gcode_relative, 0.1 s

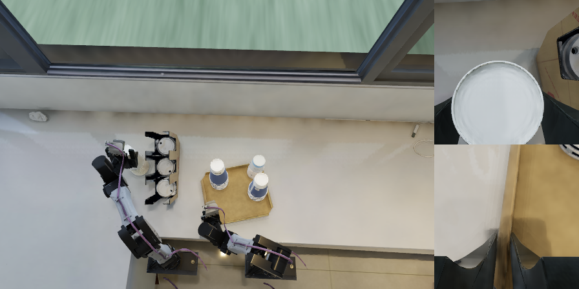R 220 77 26, 81 34 -48, 35 -93 -8, 13. L 444 440 194, 93 -7 -36, -7 -100 2, 68. Camera 0 -1 1362, 39 3 -92, 4 -100 -2

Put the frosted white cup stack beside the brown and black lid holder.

T1 G91 G1 X0.0 Y0.0 Z0.0 A0.0 B0.0 C0.0 S0.2
T2 G91 G1 X-0.2 Y2.6 Z-7.5 A-0.3 B0.4 C0.4 S27.2
